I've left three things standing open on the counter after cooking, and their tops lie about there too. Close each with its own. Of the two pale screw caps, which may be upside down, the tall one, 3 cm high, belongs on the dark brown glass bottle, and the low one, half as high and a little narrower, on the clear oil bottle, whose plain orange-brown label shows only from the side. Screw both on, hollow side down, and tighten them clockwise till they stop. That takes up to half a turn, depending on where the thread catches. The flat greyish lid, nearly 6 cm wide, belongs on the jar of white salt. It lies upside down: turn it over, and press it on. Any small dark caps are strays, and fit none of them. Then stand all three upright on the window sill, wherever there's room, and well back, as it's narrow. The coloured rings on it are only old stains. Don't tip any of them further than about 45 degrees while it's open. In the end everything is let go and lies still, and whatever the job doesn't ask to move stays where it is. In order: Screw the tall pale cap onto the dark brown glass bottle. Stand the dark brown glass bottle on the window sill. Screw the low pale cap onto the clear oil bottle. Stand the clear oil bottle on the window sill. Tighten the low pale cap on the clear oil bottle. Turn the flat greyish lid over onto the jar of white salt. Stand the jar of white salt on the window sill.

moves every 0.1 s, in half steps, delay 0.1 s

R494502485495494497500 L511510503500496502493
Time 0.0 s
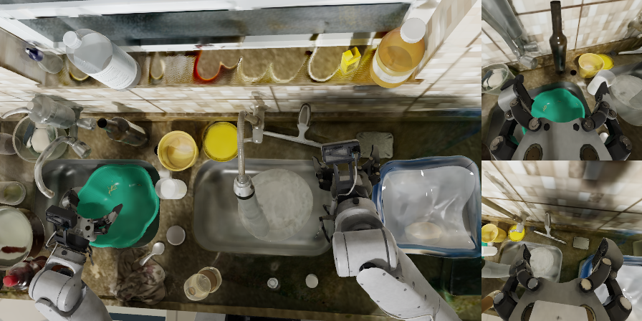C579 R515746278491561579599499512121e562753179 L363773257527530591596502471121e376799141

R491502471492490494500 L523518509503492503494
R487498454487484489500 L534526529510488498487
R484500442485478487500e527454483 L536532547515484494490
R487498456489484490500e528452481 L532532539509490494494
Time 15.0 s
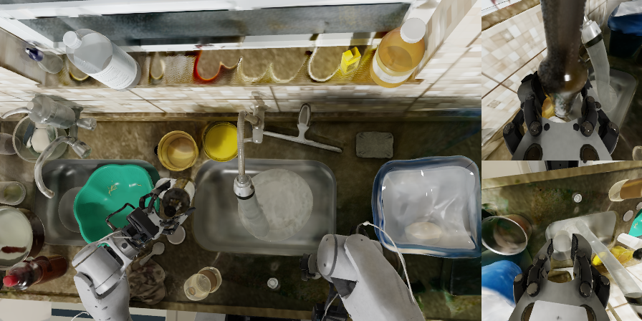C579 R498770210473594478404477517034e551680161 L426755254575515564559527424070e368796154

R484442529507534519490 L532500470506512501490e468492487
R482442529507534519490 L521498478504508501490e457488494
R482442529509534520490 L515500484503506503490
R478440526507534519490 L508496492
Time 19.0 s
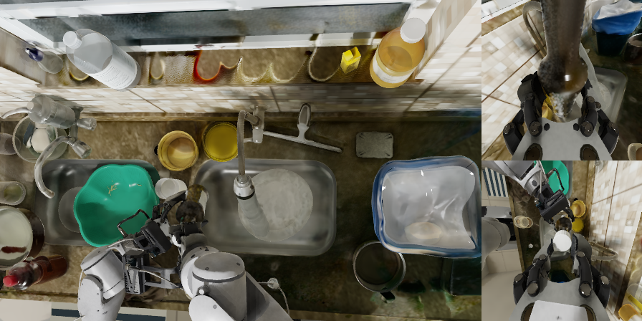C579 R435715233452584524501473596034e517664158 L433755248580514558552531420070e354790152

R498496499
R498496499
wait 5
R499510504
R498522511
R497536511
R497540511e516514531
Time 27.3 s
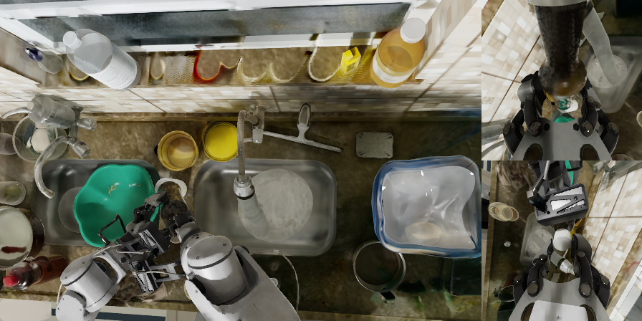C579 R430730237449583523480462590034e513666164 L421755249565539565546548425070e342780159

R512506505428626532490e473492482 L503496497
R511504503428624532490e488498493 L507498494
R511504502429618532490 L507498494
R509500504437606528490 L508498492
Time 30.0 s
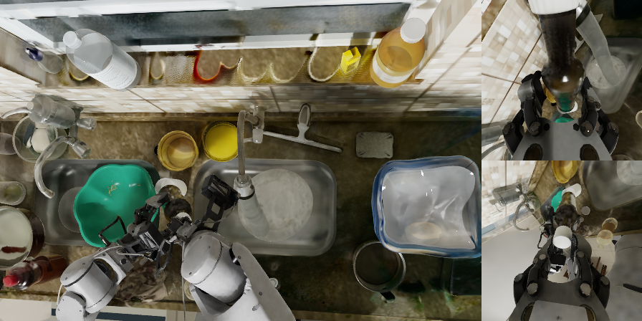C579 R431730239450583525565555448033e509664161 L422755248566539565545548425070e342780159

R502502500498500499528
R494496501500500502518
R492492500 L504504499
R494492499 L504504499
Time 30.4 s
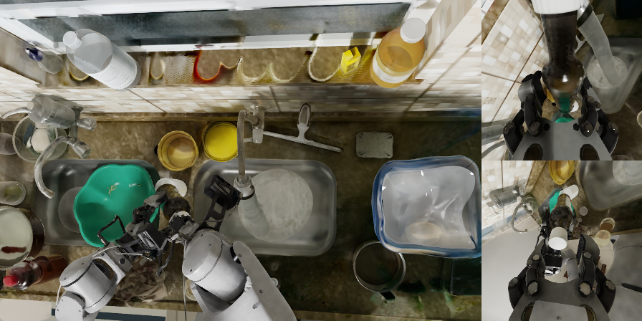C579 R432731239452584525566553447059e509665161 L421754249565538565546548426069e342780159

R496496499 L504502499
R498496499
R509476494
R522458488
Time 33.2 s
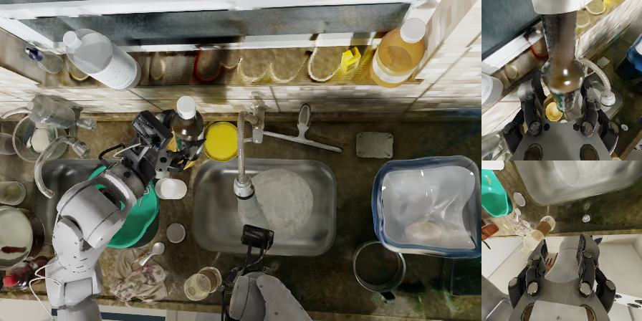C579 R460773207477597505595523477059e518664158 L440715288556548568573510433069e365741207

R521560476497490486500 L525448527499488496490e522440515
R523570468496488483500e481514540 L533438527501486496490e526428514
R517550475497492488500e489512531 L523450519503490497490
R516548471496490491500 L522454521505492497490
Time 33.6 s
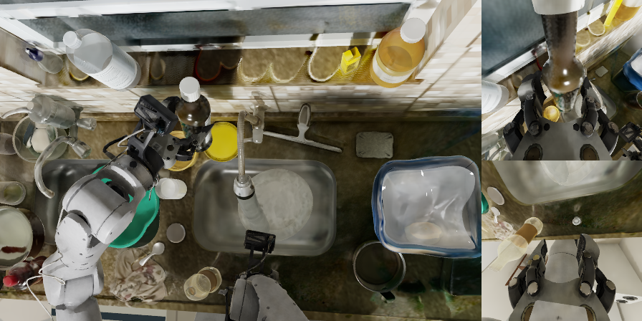C579 R464784203487599503598514483059e514666163 L446706293552547572579507439069e371731210

R520558472499486486500 L524448529508490492490
R524568465496484484500 L530436530512488489490
R518550471497488488500 L523454517507492494490e519466502
R512540481496494493495 L522456521511492493490e519472502
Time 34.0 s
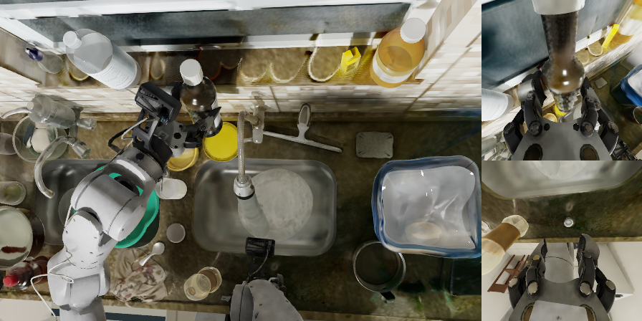C579 R467795198495600501600505492059e509668169 L451696298549540577583505445069e377725212

R507540488499496496495e490518533 L523446534518488489490
R508544490499496496500e489522538 L527442537519488487490
R505528488 L519464520511494493490
R506522490 L516482533507496496490
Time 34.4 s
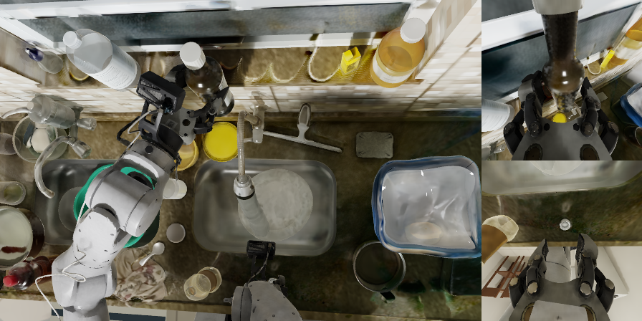C579 R468802196497600501600503495055e505671175 L456686304546528584587505451069e383721212

R505522495500498498500 L520486557509494494490
R508526492 L523490562509494494490
R507520494499498496495 L518504549505496497490
R505514495499498496495 L509516537
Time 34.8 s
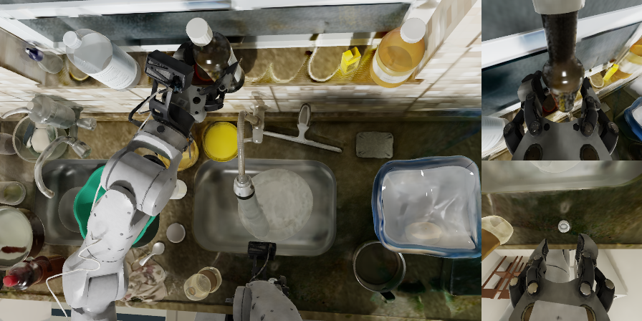C579 R469806195498600501600502496054e503673177 L460684315544521587589504454069e390718212

R503510497 L505520530
R502508500 L504514524
R502506500 L503508520
L500508510
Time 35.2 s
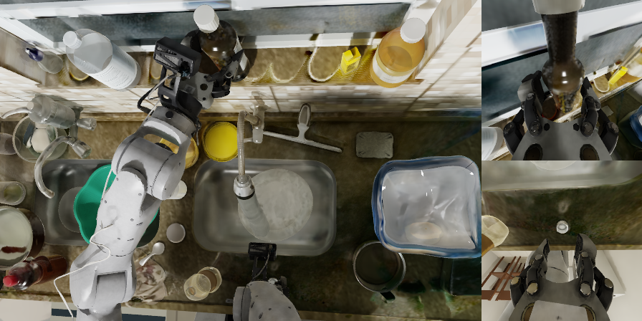C579 R469808194500600500600500497050e502674179 L462688321544521587589503455069e394718211

L499510502
Re510504506 L500512500
Re510504506 L495516503
L495514503
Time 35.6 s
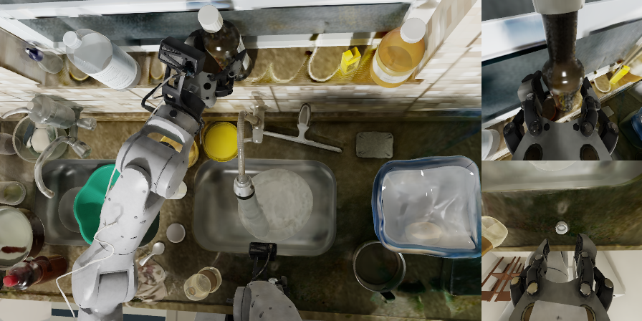C579 R470808195500600500600500497050e502675179 L463690321544521587589504454069e395719211

L495516503
L495514505
L495514505
L495514503
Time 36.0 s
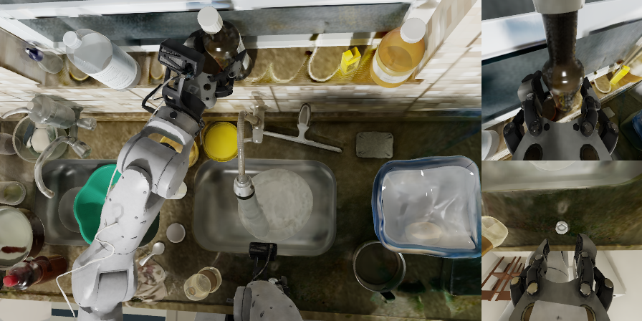C579 R470808195500600500600500497050e503675179 L463690321544519588589504454069e394720212

L495514503
L497512503
L495514503
L497512503
L497512503
L497510503
L497510503
L497510503
L497510503
L497510503
L497510503
L497510503
L497510503
L497510503
R500514498 L497510503499500502519
R497526497 L497510503499500502519
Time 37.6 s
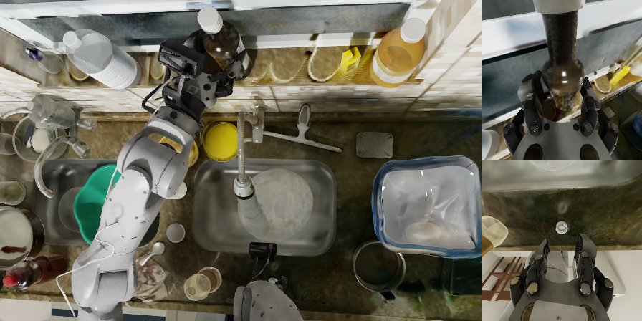C579 R469809195500600500600500497050e503676180 L463691321544519588589504454070e393720212

R499544494 L489506490498500500516
R501558496 L489488470
R502548493e498542544 L482482451
R503532495e510532533 L475484438
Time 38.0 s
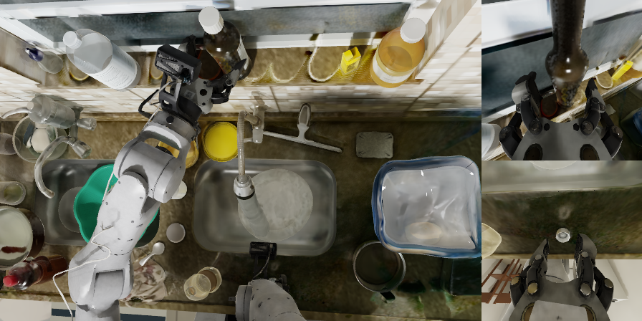C579 R469817194500600501600500498050e500681186 L460693318543522588589504455087e390723212

R497518497 L479484447
R498508500498500500492 L479484447
R500502502500500500492 L476484442
R500500502500502500484 L477480446
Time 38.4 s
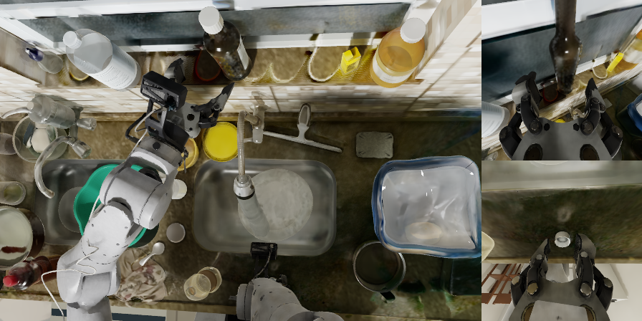C579 R469820194500600500600500498045e501685190 L454691307543522587589504455087e381727212

R502500500500502500484e514504505 L488486468
R502500500500500500484e514506507 L491486473
R500500498498500500484 L489486470
R500500498500500500484 L489482470
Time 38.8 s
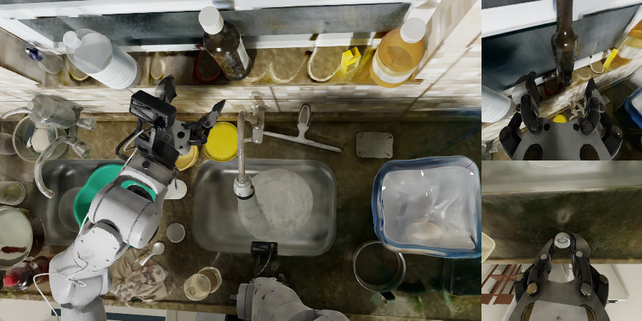C579 R469820194500600500600500497027e502685190 L451690300543522587589504455087e375729211

R500500500500500500484 L492486475e496510499
R500500500500500500492 L493488481e498510499
R500500500500500500492 L498490482
R500500500500500500492 L498488482
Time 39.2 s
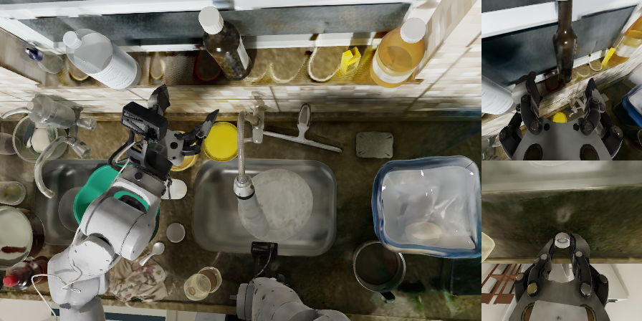C579 R469820194500600500600500497027e502685191 L449689296543522587589504455087e373731211

L494488485
L494488485
L497490486
L500492492
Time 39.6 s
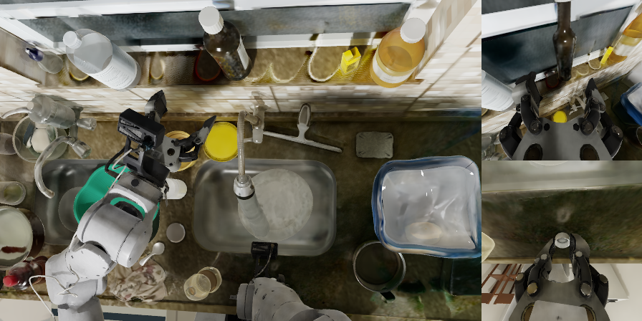C579 R469820194500600500600500497027e502685191 L448688293544521587589504455087e372731211

L501492496
L501492496
L501492496
L500494498
L500496500
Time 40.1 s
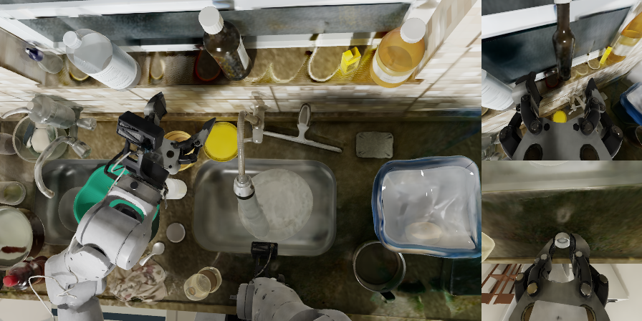C579 R469820194500600500600500497027e502685191 L448688292544521587589504454087e372731211

L500496500
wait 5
R500482500 L500512484506506501500
R500466500 L499524469512512499500
R498446509503498505490 L494544458516518498494
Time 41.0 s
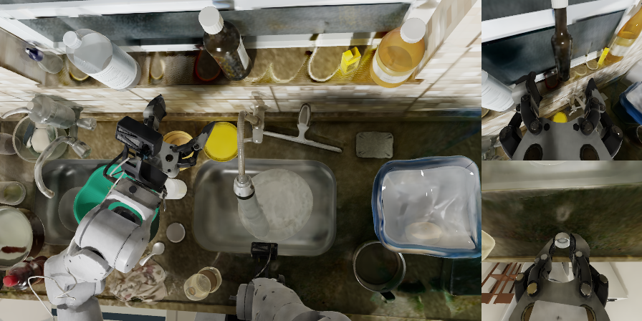C579 R469818193500600500600500497027e504684189 L448687290547517587587506452087e369734210

R498432517505494511490 L492552450518520500494
R500438516505494511490 L492548457514516499500
R499448523508492517490 L493546454514518499494
R499452529510488522490 L493548448518522500495
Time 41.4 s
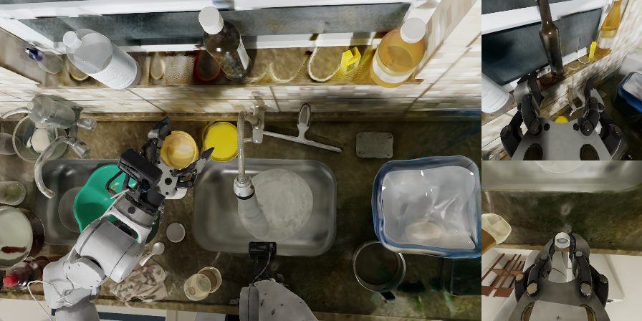C579 R469807196493600502600507503027e512677182 L447695280558505581580512441081e360747204

R502460526509492518490e568492473 L492546461514516499500
R502462526509492518490e570496473 L492548461514516499495
R500458527508488523490 L493548448520522499495
R502464524507492519490 L492546461512516499500e474548451
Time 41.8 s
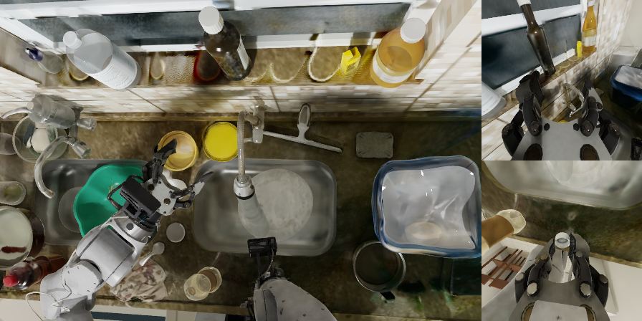C579 R468799201478597507597521513027e525674176 L446702270570493571571521432075e352758194

R502462524509492518490 L491546463512516499495e477544450
R500454525510486522490 L494544450520522497495
R503462522509492518490 L491546465512514499500
R502460524509492518490 L491546465513514501495
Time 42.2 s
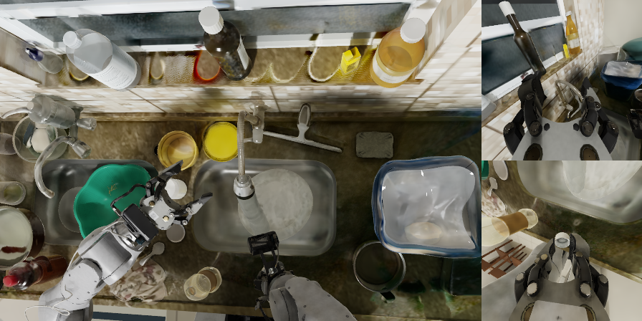C579 R468790206464593511591533523027e536674169 L445710261579484559561529426069e345767183

R500450525510488522490 L494544450520520499495
R502458526509492518490e555520472 L493544465515516501500
R502456526509492520490e557526474 L495546462513516501495
R498446525510490524490 L492546452518520500495
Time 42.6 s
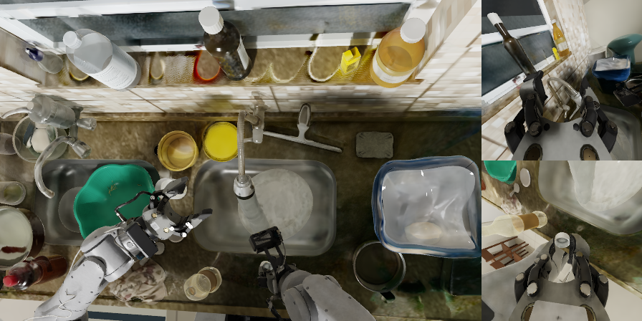C579 R468782210451586512584543533027e546677163 L445717252586477545551539423064e340770174

R502454524509494520490 L493544465512516499500
R499454523509492520490 L492544467512514499495e496518468
R497446523510488522490 L492546452520520499495e498518467
R497454523509492518490 L493542463514516499500
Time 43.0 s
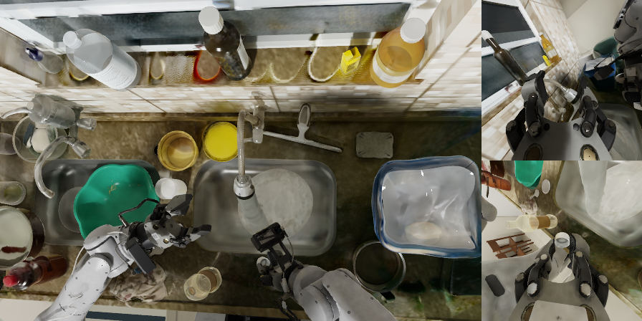C579 R467772214437576513573553543027e554681159 L443725242591471529540549423058e338772168

R493454522509492518490e533530492 L493542465512516499495
R488448519510488522490e534534496 L494548452518520500495
R488452519509492520490 L497546462515516501500
R481450517509490520490 L496538468510512500500
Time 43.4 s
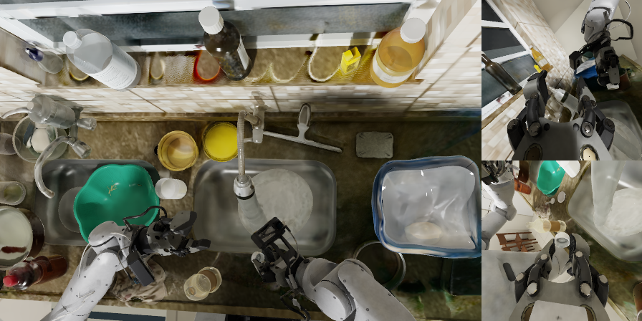C579 R466763218426566513561560552027e560687157 L442732233594467512530559425052e338774164

R471440515510486524490 L496534468510512500500
R481456515509490518490 L499528478506508501500
R476458512506490517490 L501520485504506501500
R468452512507488519490 L499518486504506501500
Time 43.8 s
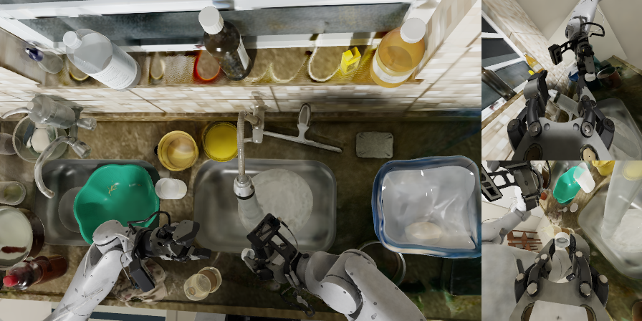C579 R461752220416553510548564560027e562690159 L441737227594466502525564427052e337774162

R468454512509490518490e503516522 L499516488504506501500
R483478506504496509490e505514513 L501510494
R486480503502496508490 L501508496500500502495
R483476506502494510490 L501506496500500502495
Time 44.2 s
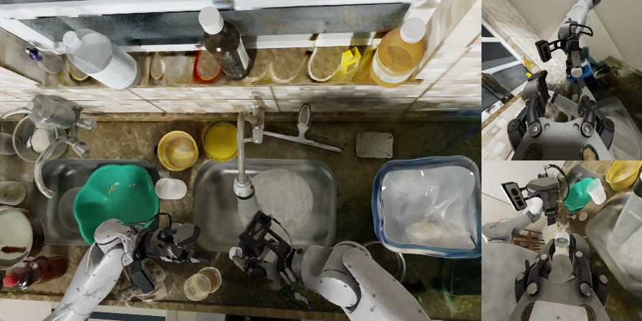C579 R456745222410544507537566565027e562692162 L441740225594466499523566428051e337774162

R483476506504494509490 L501506496
R486482503504496507490 L501506496500502500500
R488484503503496505490 L501506496
R490488502501496506490 L501506498
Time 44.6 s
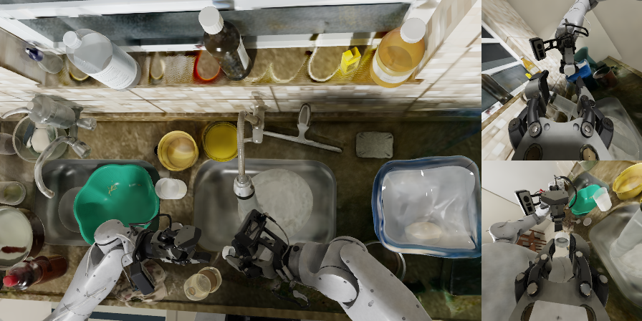C579 R453741223408538505531566568027e562692164 L441740224594466498522566428047e337774162

R491488504501496506490 L501504498
R491488504 L501504498502500500500
R490486502501498504490 L501506498
R494492501 L500506498
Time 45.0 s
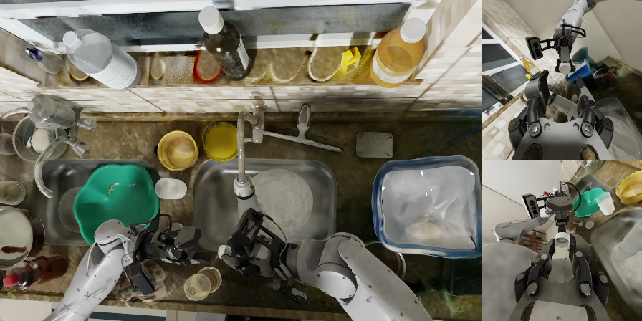C579 R451738223406535503527566570027e561692165 L441740224594466497522567429047e337774162

R496498501
hold
hold
hold
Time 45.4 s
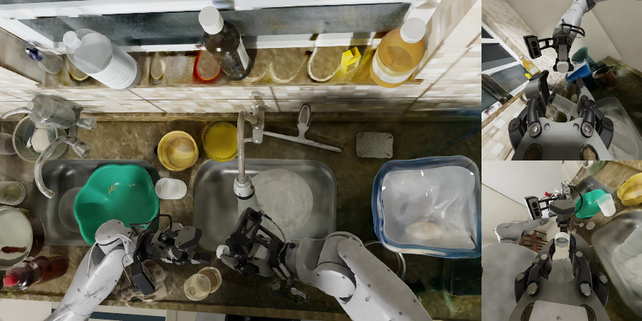C579 R451738223406534503526567570027e561692166 L441741224594466497522566429047e337774162

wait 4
L516494500
L531490499
L526488496
L522488497
L522490499
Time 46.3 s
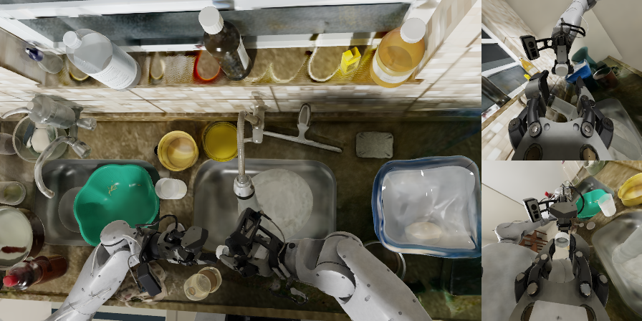C579 R450738223406534503526567570027e561692166 L445740224594466498522567429047e339776163

L520488497
L516490498
L516490498
L514492497
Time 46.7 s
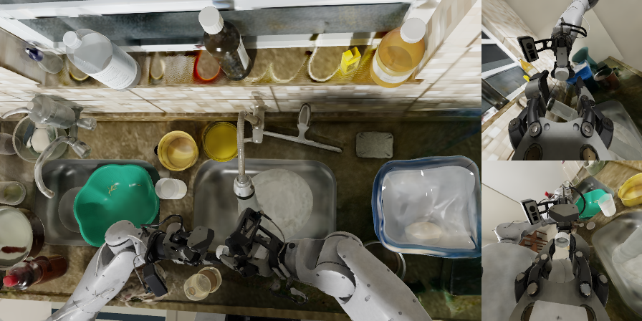C579 R450738223406534503526567570027e561692166 L449739224594466498522567429047e341777165

L514492497
L514490499
L510492500500502500494
L504494499500502500494
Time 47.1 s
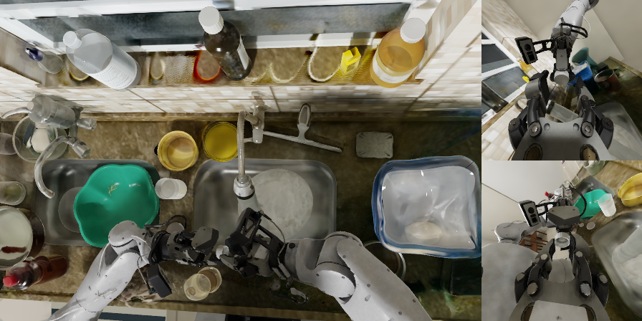C579 R450738223406534503526567570027e561692166 L451738224594466498522567429046e342778166

L502498500500500500488
L502498500500500500488
L500498500500500500488
L500498500500500500488
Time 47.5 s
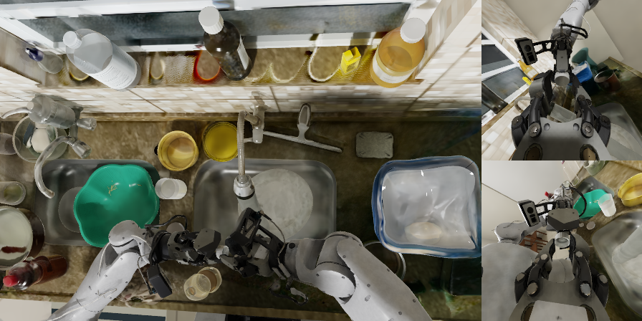C579 R450738223406534503526567570027e561692166 L451738224594466497522567429032e343778166

L502498500500500500488
L501500498500502500488
L501500498500502500494
L501500498500500500494
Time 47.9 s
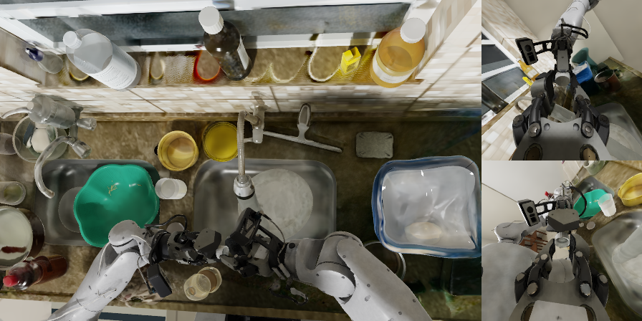C579 R450738223406534503526567570027e560692166 L451737224594466497522567429027e343778166

L501500498500500500494
L500500498500500500504
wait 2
R500500500500500500522 L501500498500502500490
R500500500500500500522
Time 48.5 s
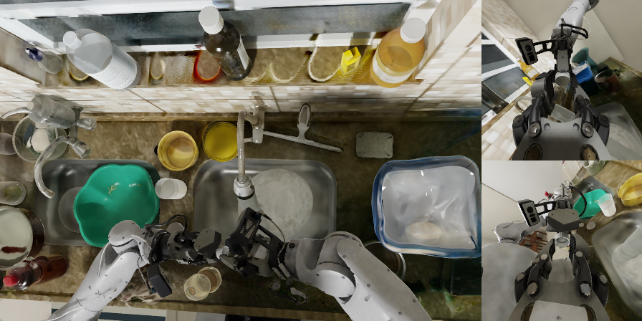C579 R450738223406534503526567570029e560692166 L451737224594466497522567429028e343778166

R500500500500500500516
L499498502
hold
hold
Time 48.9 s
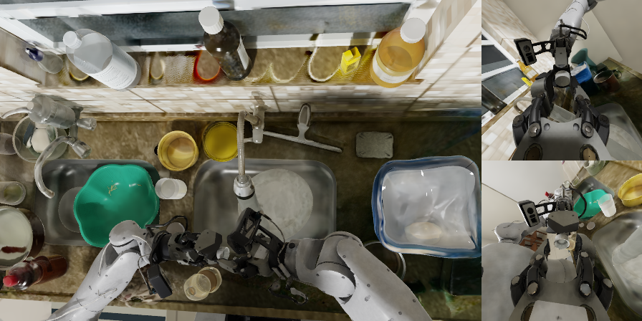C579 R450738223406534503526567570048e561692165 L452737223594466497521567428027e342777166

hold
R520492499 L480506503498498500490
R541486498 L460512504497498503490
R547506491511500502506 L469502508485494514490
R546532476521500503506 L487486507475490523490
R516552465519500504511 L498478500480490521490
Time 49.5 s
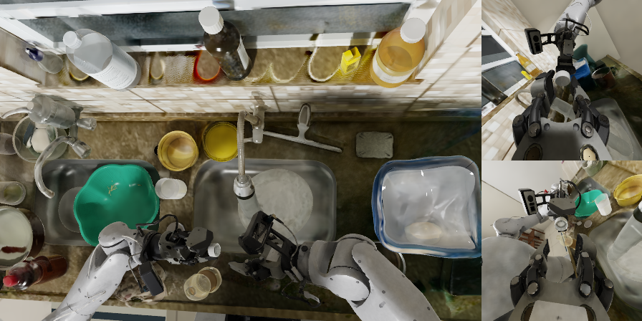C579 R458739222406535504526562574051e565696161 L447738225596473502519561424027e338774164

R490556467518500506509 L500482500484492518490
R479562464517498502505e520546505 L502482500483494516490
R488540476509498502500e514534505 L501488498492496510490
R486534477509498504508 L502488500492496510490
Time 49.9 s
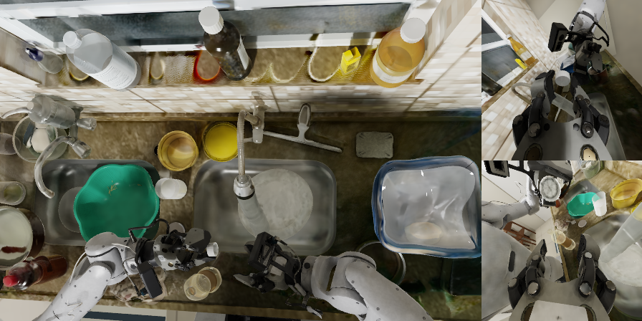C579 R457750216406533509525551582061e570703159 L447734225598486510517553417027e333768164

R482552476517498502508 L503488505485492514490e478462512
R479566464517498502505 L504482501483492516490e479456515
R488542476507498502500 L503492497490496511490
R486542475507498502508 L504490499492496510490
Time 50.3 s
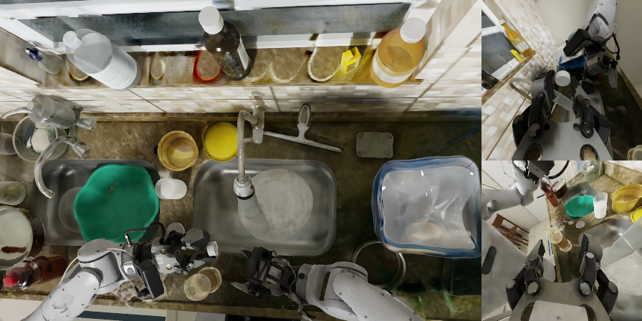C579 R453759212405530512524541588069e571708162 L447731226599496516516546413027e330762166

R481554474517498502508 L505492505485492514490
R478566460515496501505e500540527 L507484502485492516490
R488544474506498501500e502530516 L504490499492496510490
R486538475507500502508 L506488501492496508490
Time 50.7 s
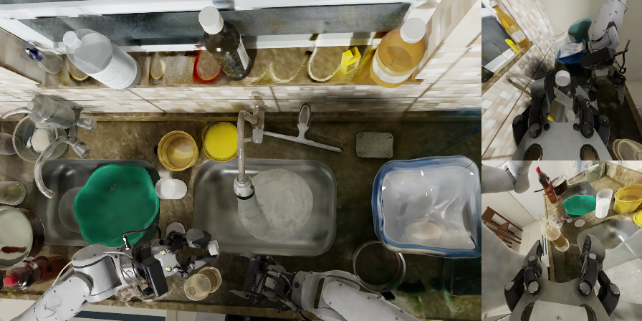C579 R450769207405528514523532592076e571713166 L448729227598506521517539409027e329757170

R481552474517500502508 L507492504482492513490
R476568461517496502505 L509484502483490514490
R485546471506496501500 L508488498492496510490
R487546470506496499508 L510490498492496510490
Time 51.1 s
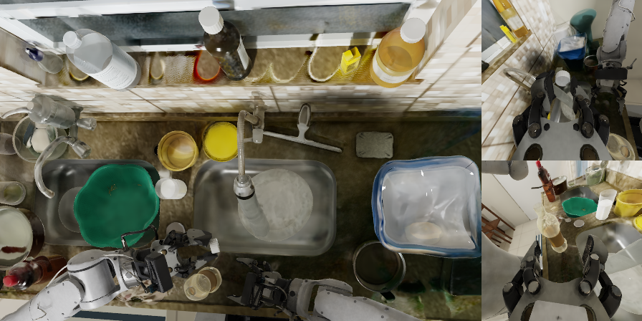C579 R447778203404524517522521595084e569719172 L449727228595517525519530407027e330753175

R481556474516498500508 L511492502484492512490
R479570464516498500505e478556545 L513484501485490514490
R487546472506498501500e487540524 L507490502492494508490
R487538479504498501505 L511486502488494511490
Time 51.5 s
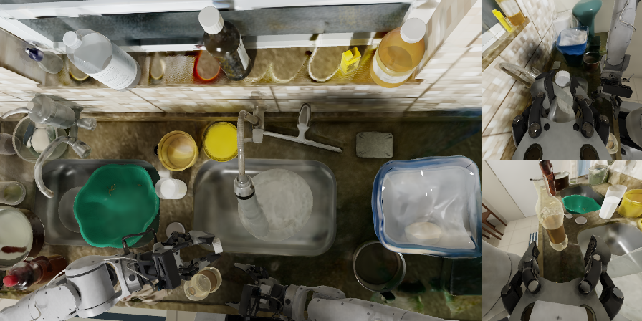C579 R443789198404522519521510597091e566725180 L451726228592528528522523405027e333749182

R483544480515498501505 L516488506476486520490
R485546473511496502505 L523476503477486522490
R488538476506498501500 L525476500477486522490
R492528485506500499500 L525476502477486522490
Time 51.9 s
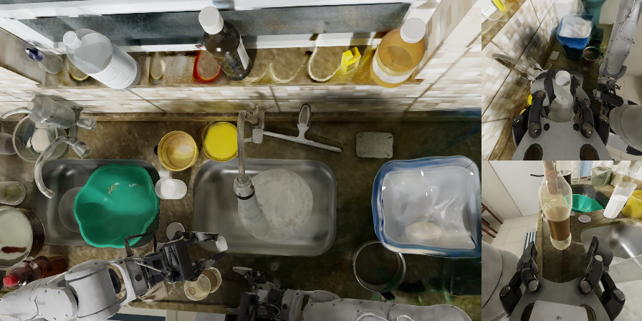C579 R441796195404520520521502598097e562732185 L454724229584545531530511405027e340742192

R493520487504498499500 L527476500477488524490
R497510495 L529476501477486524490
R499504496 L529476501477486524490e553400530
L527478500479488524490e546398518
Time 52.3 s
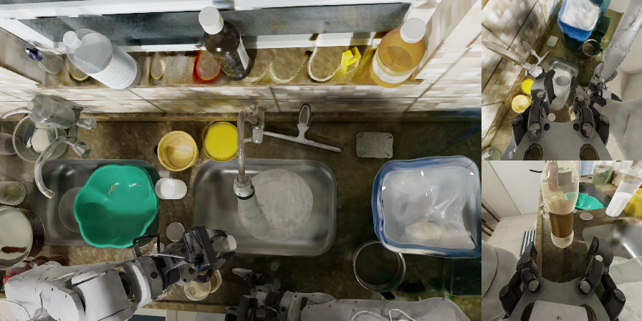C579 R440799193404520520521500598098e560735187 L459720230571564529539499408027e352728203

L520480505484488520490
L519486502487492515490
L511494502492496510490e513450495
L508494500494496508490e505448488
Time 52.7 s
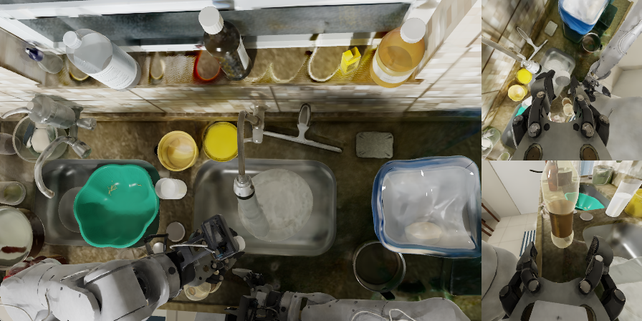C579 R440799193404520520520500598098e560735187 L463716230560576525545494411027e361713206

L505492505492492510490
L509492504490492511490
L513494501490494511490
L513492501490494511490e521446485
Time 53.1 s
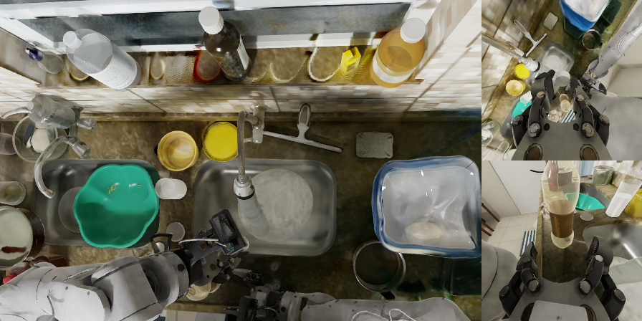C579 R440799193404520520520500598098e560735187 L465715230554581523549492413027e364704204

L508496500493496506490e505448480
L499496506
L495502503
hold
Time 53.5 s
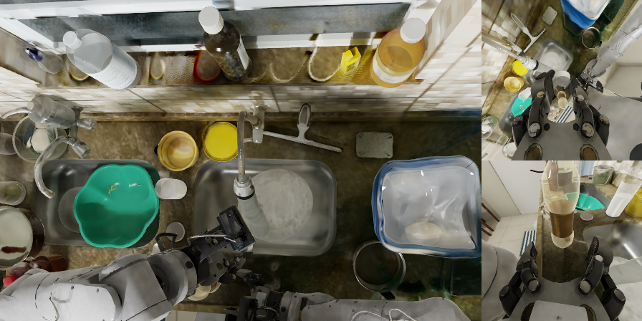C579 R440799193404520520520500598098e560735187 L466714230550584521551490415027e366698202

hold
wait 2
R486502503
R474506504
R454508507
